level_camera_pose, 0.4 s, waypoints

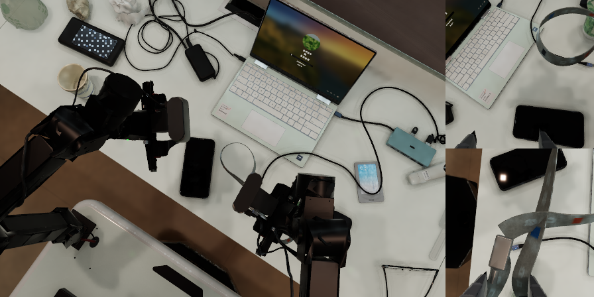R 83 781 53, -39 89 25, 50 -2 87, 30. L -88 731 212, 69 71 16, 5 16 -99, 45. Camera 1007, 0 97 22, 100 0 0
R521695263461589525550498587030 L478683303569571516505516401045

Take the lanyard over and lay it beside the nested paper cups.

R508696269459589519546502589000 L482681301564576506494512401042
